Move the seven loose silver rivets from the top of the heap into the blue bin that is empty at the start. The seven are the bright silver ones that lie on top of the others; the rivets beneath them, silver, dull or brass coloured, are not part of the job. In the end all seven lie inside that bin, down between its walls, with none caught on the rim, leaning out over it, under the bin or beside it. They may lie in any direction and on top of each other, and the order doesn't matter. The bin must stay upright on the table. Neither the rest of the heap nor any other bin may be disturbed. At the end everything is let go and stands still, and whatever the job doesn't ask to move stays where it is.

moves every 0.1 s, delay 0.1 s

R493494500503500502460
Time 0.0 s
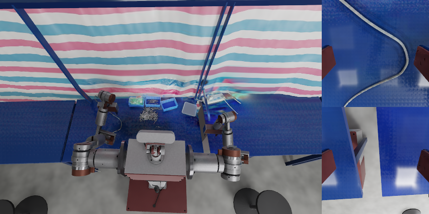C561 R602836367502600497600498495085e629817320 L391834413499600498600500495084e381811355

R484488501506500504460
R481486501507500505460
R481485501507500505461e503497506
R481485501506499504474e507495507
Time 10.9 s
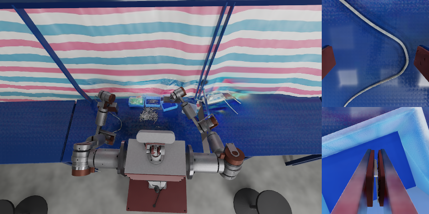C561 R524849454501593536600501496003e576794367 L391834413499600498600500495084e381811355

R500508500500500500514
R500503500500500500508e495502497
Re495502497
hold
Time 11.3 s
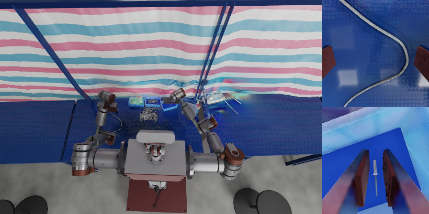C561 R524852454501593536600500496012e576795365 L391834413499600498600500495084e381811355

hold
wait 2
R498481499
R496463498
R487457493
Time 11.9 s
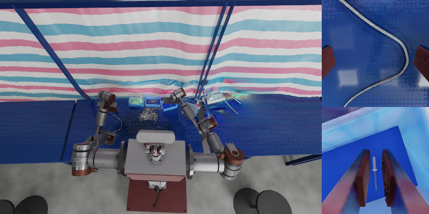C561 R524848453502593535600500496011e575794366 L391834413499600498600500495084e381811355

R478460487
R485477491
R495493497
hold
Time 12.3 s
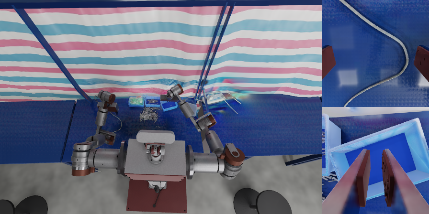C561 R516835450501593536600500497011e571790368 L391834413499600498600500495084e381811355

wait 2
R488505492e493501497
R456517469e475507487
R423526442501500501500e457511474
R407526425502500503500e449512466
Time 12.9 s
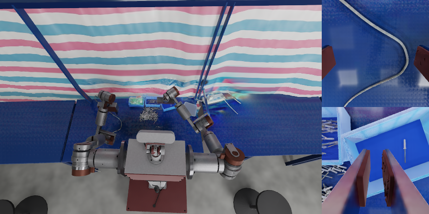C561 R505839442501593536600501495011e565792365 L391834413499600498600500495084e381811355

R414519426502500504500e454509467
R443510448501499503500e468504477
R477503478e487501490
R496500496
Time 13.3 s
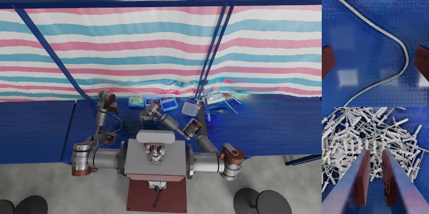C561 R475847418497592538600505495011e549795354 L391834413499600498600500495084e381811355

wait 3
R499501500
R500502500
R500503500
R500503500
